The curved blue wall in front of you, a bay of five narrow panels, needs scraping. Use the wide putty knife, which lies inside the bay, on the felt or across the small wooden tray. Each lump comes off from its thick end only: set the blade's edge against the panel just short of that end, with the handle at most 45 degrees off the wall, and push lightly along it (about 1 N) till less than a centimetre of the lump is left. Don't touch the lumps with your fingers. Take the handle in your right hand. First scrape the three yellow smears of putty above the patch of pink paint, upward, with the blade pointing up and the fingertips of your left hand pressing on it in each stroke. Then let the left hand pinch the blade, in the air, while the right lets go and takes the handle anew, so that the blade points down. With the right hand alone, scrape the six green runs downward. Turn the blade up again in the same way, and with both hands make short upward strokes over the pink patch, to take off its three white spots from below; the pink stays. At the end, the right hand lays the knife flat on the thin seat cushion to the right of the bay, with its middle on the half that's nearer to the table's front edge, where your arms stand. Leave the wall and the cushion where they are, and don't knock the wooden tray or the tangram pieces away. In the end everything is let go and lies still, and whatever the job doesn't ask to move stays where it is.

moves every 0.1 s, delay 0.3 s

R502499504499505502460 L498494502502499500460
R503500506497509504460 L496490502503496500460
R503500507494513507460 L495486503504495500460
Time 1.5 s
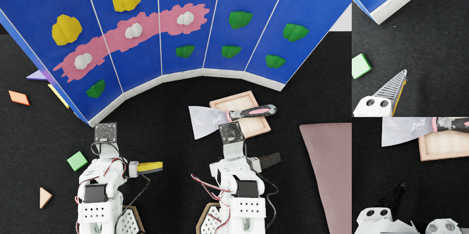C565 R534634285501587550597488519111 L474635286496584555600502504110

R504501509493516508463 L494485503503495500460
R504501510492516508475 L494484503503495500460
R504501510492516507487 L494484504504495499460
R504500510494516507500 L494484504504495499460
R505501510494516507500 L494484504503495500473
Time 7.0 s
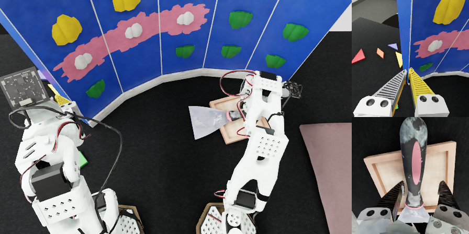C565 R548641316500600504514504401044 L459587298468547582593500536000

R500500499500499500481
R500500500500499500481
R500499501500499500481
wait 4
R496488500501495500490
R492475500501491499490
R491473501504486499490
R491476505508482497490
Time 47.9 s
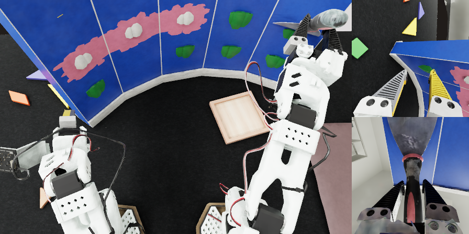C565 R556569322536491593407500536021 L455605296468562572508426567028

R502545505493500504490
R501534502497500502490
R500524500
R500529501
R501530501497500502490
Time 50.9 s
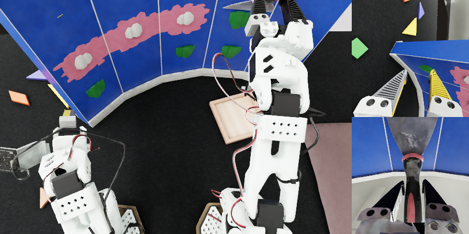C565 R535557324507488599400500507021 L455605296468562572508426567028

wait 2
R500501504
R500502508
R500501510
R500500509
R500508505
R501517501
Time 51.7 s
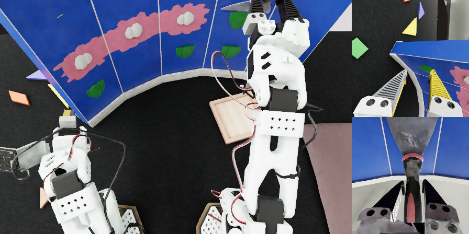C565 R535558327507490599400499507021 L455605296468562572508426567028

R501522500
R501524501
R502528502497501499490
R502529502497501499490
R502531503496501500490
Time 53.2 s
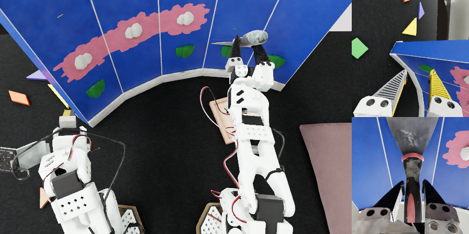C565 R535584329507484598400499507021 L455605296468562572508426567028

R502536502494501500490
R502537501494501500490
R502536501494501500490
R502529499494501500490
R501519496495501500490
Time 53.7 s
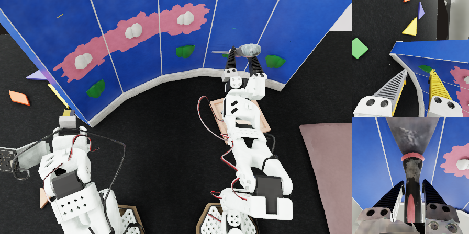C565 R535594329507479598400499507021 L455605296468562572508426567028

R494493486502498499490
R487486476501496499490
R488483477502496499490
R480475484505492500490
R474469487505489500490
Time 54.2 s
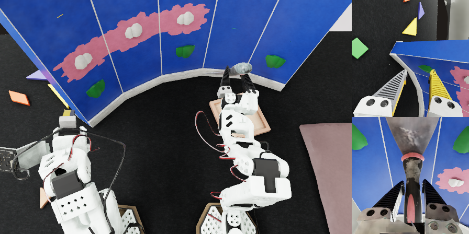C565 R533602324506491599400499506021 L455605296468562572508427567028

R470461493507487500490
R470460499507487500490
R469461508507488501490
R470465514506489501490
R482482511503494500490
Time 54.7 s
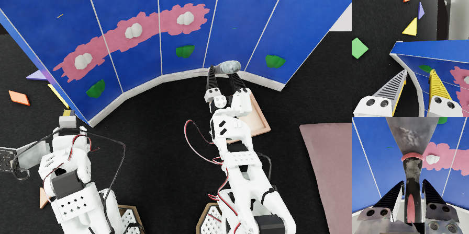C565 R520589320487486598401499487021 L455605296468562572508427567028

R494495504
hold
R501498500
R501498500
R499498504
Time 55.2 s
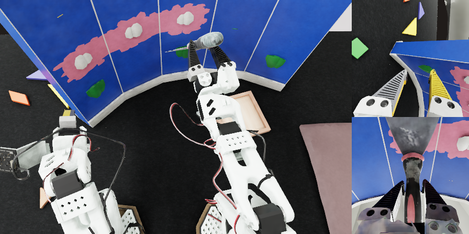C565 R513580323478480595403500477021 L455605296468562572508427567028

R498498508
R499499511
R500498511501501500490
R501508507
R502518503
R502527501
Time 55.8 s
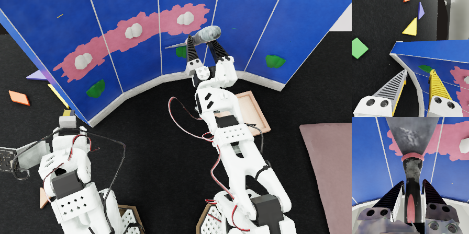C565 R512580327478480595403500477021 L455605296468562572508427567028

R502530502
R502533503496501499490
R502536503495501498490
R502538503494501498490
R502539503493501498490
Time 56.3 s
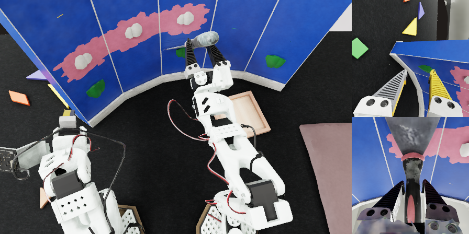C565 R512585327478470593403500477021 L455605296468562572508427567028

R502531500493501498490
R502523497493501498490
R495500485499497499490
R487487475501493500490
R484483472501491500490
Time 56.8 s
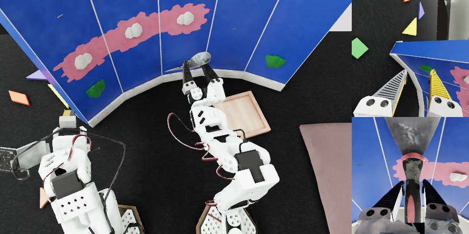C565 R512601327478480595403500477021 L455605296468562572508427567028

R478482475502489500490
R475481479502487501490
R476483482502488501490
R476482484502488501490
R473481484502487501490
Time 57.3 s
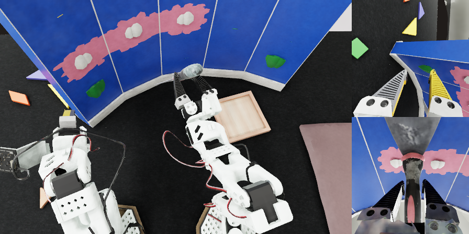C565 R503594316463480591407500462021 L455605296468562572508427567028

R476480485502488501490
R475480486502488501490
R473480487502488502490
R474481488502489502490
R485489493501493501490
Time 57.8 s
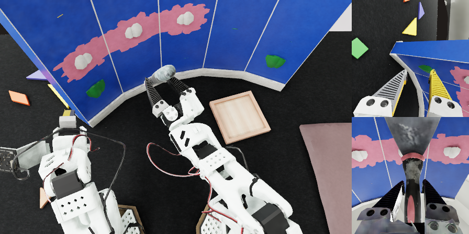C565 R491587309445480581417500444021 L455605296468562572508427567028

R488494495500495500490
R486494496499495500490
R485493495500494500490
R488495497500496500490
R491496497500497500490
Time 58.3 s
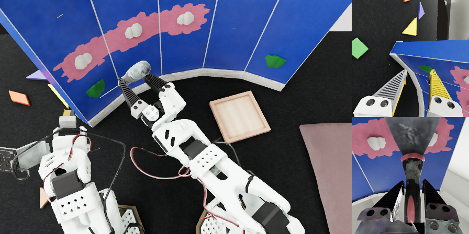C565 R482580305435477572426500433021 L455605296468562572508427567028

R493496498500497500490
R493496498
R493497498500498500490
R493497498500498500490
R494498498500498500490
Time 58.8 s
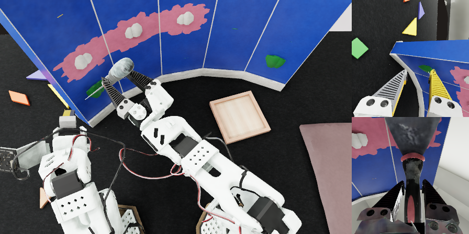C565 R477578304431476568430500429021 L455605296468562572508427567028

R497498499
hold
hold
hold
hold
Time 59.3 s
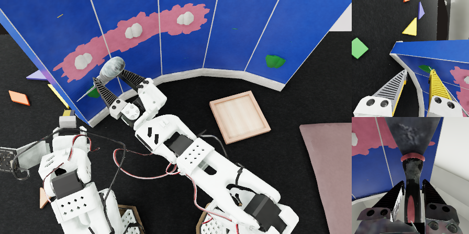C565 R475577303429476566432500427021 L455605296468562572508427567028

R497501502
R494501505501500501490
R493501506502500502490
R494501505503500502490
R496511503
R498520501
R499526500
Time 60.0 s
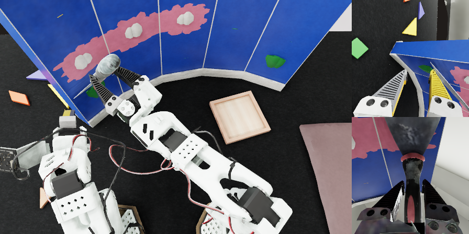C565 R472578305429474566432500427021 L455605296468562572508427567028

R499529501
R498533502498500497490
R498536502497500496490
R498539501496500494490
R499538501496500494490
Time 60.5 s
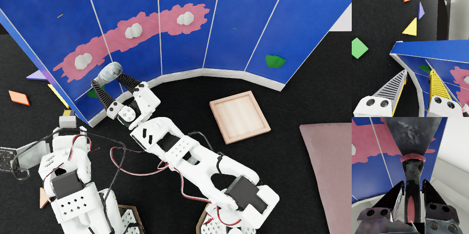C565 R472583305431464563432500427021 L455605296468562572508427567028

R501530499496500495490
R502522498496500495490
R516503503499505499490
R529491509501510502490
R535488513502513501490
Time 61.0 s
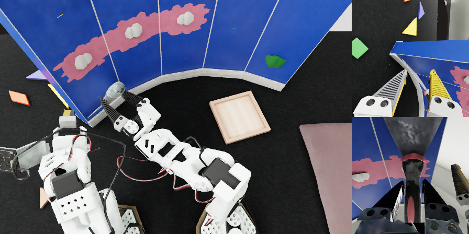C565 R472599305429475566432500427021 L455605296468562572508427567028

R537488518502515502490
R535490520502515501490
R530493518501514501490
R531492516501513501490
R534493517501515501490
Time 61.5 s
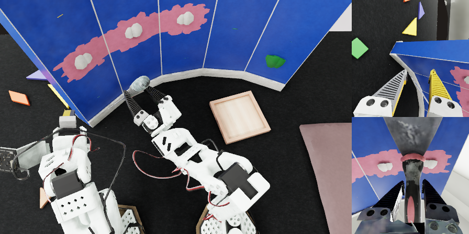C565 R486596311443473577420500440021 L455605296468562572508427567028

R531492515502514501490
R531493513502513500490
R535491513502515501490
R533491512502514501490
R533491510502513501490
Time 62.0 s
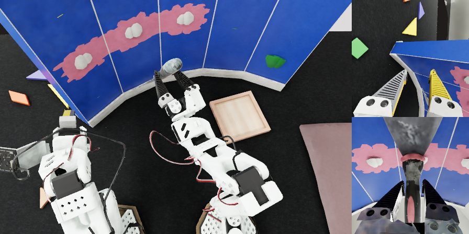C565 R499593319460471587409500459021 L455605296468562572508427567028

R536490509502515501490
R534490508502514500490
R534490506503513500490
R537490505503515501490
R534491503502513500490
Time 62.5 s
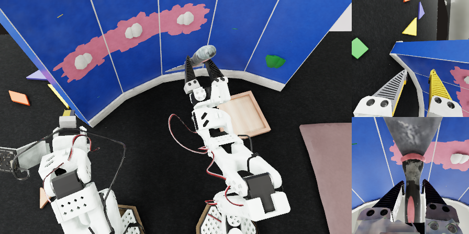C565 R515590324481471594402499480020 L455605296468562572508427567028

R534490501502513500490
R537489500503514500490
R535489499503514500490
R535490498503514500490
R536490496503514500490
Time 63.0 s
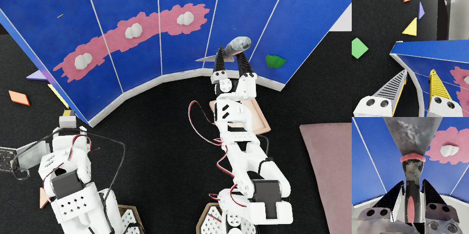C565 R531587327503469595400499503020 L455605296468562572508427567028

R534490496502513500490
R520494497501508500490
R516493496502506500490
R517494495502507500490
R519493494502508499490
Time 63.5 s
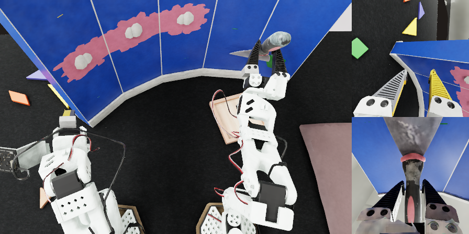C565 R545584326521468592402499521020 L455605296468562572508427567028

R515494495502506499490
R512494496502505499490
R511495496502504500490
R510495497501504500490
R510496497501504500490
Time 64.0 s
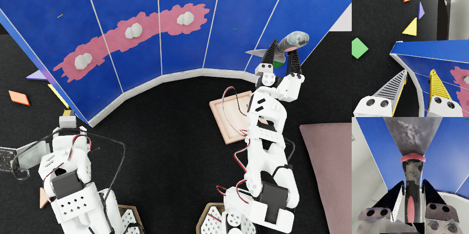C565 R552582325528466590405499530020 L455605296468562572508427567028

R510496496501504499490
R508497497501503499490
R505496498
R503498498
R503499498
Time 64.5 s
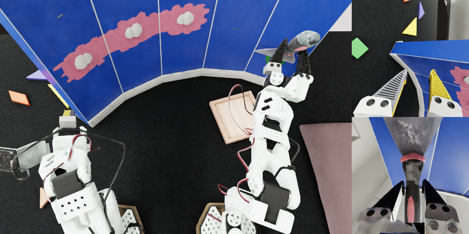C565 R555581324532466588406499534020 L455605296468562572508427567028

R503499498
R503499498
R501498499
R500499499
hold
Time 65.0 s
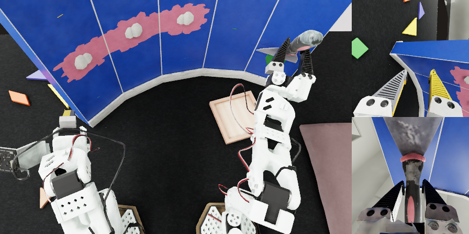C565 R556581324533465588406499535020 L455605296468562572508427567028

R502500502501500499490
R503501505502500499490
R503502508502500499490
R504503508502501498490
R503513506501500499490
R501523503499500500490
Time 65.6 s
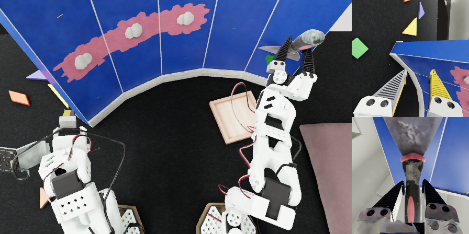C565 R557581325533463587406499535020 L455605296468562572508427567028

R501529503497500501490
R501530503496500501490
R501532504495500502490
R501536505494500502490
R502537504494500502490
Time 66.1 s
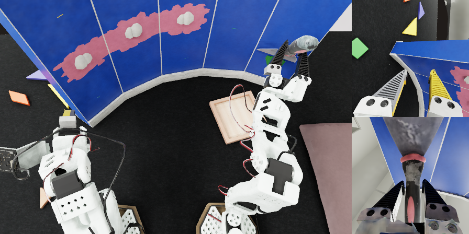C565 R557586326532456584406499535021 L455605296468562572508427567028

R502538504493500503490
R501530501493500503490
R499520498494500502490
R493497491497497507490
R488491487495493515490
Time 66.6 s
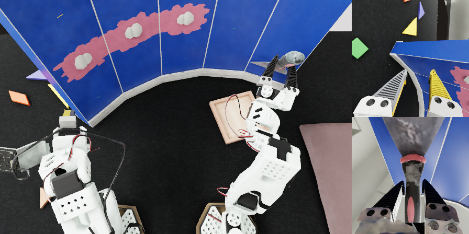C565 R558601328534465587407499536020 L455605296468562572508427567028

R489485489496493517490
R493487493496494517490
R495491496496495518490 L505501500501502499500
R495493497496496518490 L509501500502504499500
R495493498496496517490 L515498500505507499500
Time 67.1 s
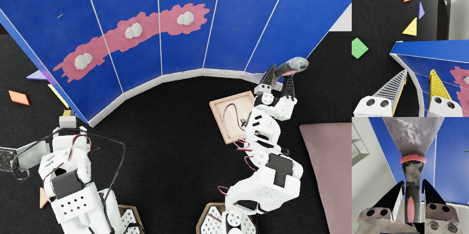C565 R556598323535481592407480532020 L455605296468562572508427567028

R494494498496497518490 L519495500508509500500
R494495498496497518490 L519493502510510500500
R495495499496498518490 L518492503510510500500
R495496499496499518490 L517494504510510500500
R495497499495499517490 L517495504509510499500
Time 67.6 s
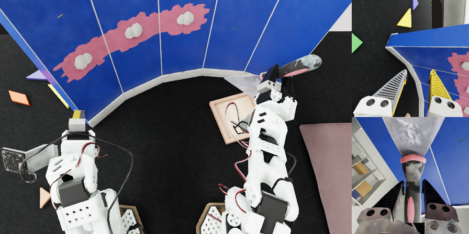C565 R555597321535502594418453532020 L462604296477556580516421560028

R495497499495500517490 L517496504509510499500
R495497499496500518490 L517496504509510498500
R495498499496501518490 L517497505508510498500
R495500499495502518490 L517498506508510498500
R494500499495502517490 L517498506508510497500
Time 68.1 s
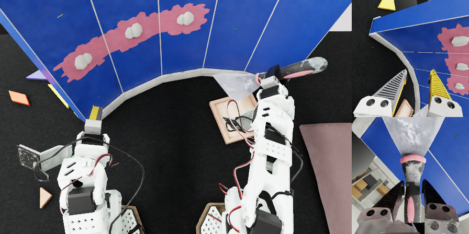C565 R554597320533523592438432540020 L470602298491545589524414545028

R495500499495503517490 L517498506508509497500
R495502499494504517490 L518499506507510497500
R495503499494504517490 L519500506507510496500
R495506499493505517490 L519501506506510496500
R494507498492505517490 L520502507506510496500
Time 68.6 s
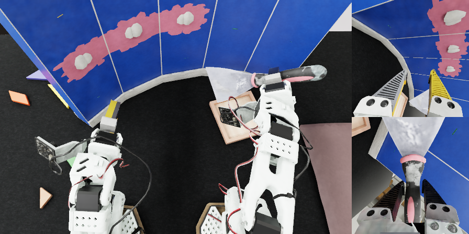C565 R553597318529542586465421551020 L478601301507533594527408530028

R494507498492505516490 L520503507505510496500
R495507498492506516490 L521506506504510496500
R495508497491507516490 L522505506504510496500
R494508497491507515490 L523506506503510496500
R494507497491508515490 L524504507504510495500
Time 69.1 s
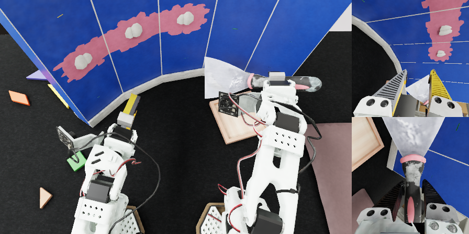C565 R552600316524560576496422563020 L487601304524518595524404513028

R494507496491509515490 L524503507505510495500
R494508496491509514490 L525505506504510495500
R494509495490509513490 L527506506503510495500
R494508495489510513490 L529506506504510495500
R494507495489511513490 L529506506504510495500
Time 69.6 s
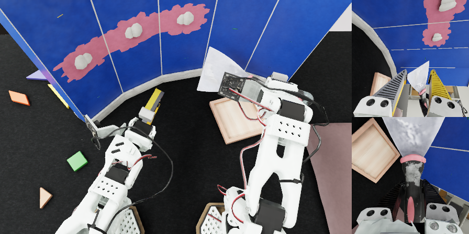C565 R550602314518576563527435571020 L498602308540507591517401500028

R495506494490510511490 L529507505503510495500
R495505495491508509490 L527505504503509495500
R495504496493506507490 L522505502502507496500
R495504497494505505490 L518503501501506497500
R496504497495504504490 L515503501501505498500
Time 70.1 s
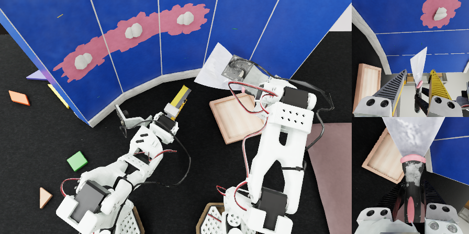C565 R549605310512588546553455572020 L512605312554497584508401491028

R496503498495503504490 L513503500501504498500
R496503498495502503490 L511503500500504498500
R497503499496502503490 L510501500501503497500
R497503498497502503490 L509501499501503498500
R496503498496502503490 L509502499501503498500
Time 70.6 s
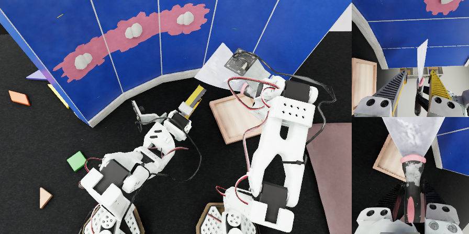C565 R548605309510591540562463570020 L518607313559493580505401489028

R496503498496502503490 L509502499501503498500
R497502500497500501490 L507501499
R498503500 L504500499
R497503501 L503500498
R497503500 L502501498
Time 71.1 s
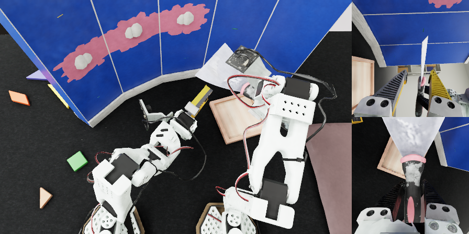C565 R548605308509593536566468568020 L521607313561490578502401486028

R498503500 L502501498
R498502500 L503501498
R499502500 L502500499
hold
hold
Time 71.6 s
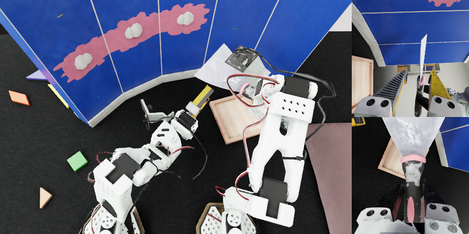C565 R547606308508593535565469569020 L522607313562490578502401487028

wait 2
L505498507501500498500
L512497514502500497500
L516491519505501494500
L518488521507501492500
L516486518506501493500
L513485515505501495500
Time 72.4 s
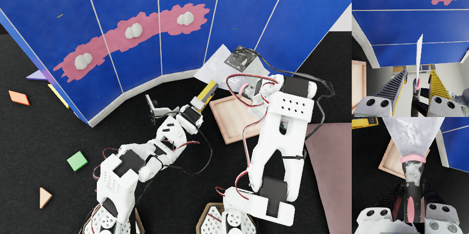C565 R547606308508593535565469569020 L526604318562482577495402481028

L507491508503500497472
L502498502501500500472
L500500500500500500483
hold
hold
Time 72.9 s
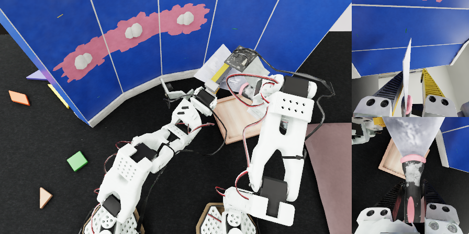C565 R547606308508593535565469569020 L531599323560471574486404474002

hold
R500499500500501500522
R500500500500501500522
R500500500500500500519
R500500500500500500505
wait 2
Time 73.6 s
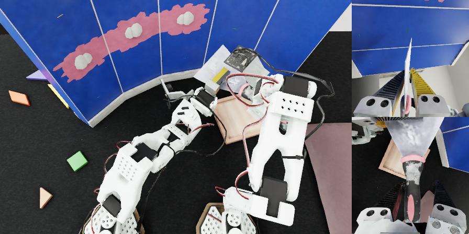C565 R547606308508594535565469569041 L531600323560472575487404475002

hold
R499493495503500499500
R497487491505500499500
R498489493505500499500
R498491496505499498500
R498491497507499498500
R498492498507499498500
